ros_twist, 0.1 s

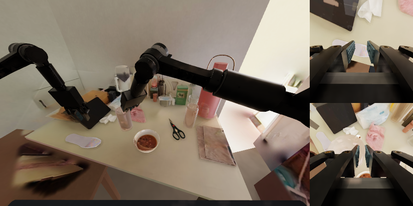R 559 155 218, 53 37 -76, 59 -81 2, 13. L 546 420 168, 18 0 -98, 3 -100 0, 30. Base. Camera 103 0 547, 85 1 -53, 0 -100 -1

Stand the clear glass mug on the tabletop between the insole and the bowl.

right_twist: {linear: {x: -0.038, y: 0.115, z: -0.191}, angular: {x: 0.01, y: 0.09, z: 0.69}}
right_gripper: {position: 0.007}
left_twist: {linear: {x: 0.000, y: 0.000, z: 0.000}, angular: {x: 0.00, y: 0.00, z: 0.00}}
left_gripper: {position: 0.031}
cmd_vel: {linear: {x: 0.000, y: 0.000}, angular: {z: 0.00}}
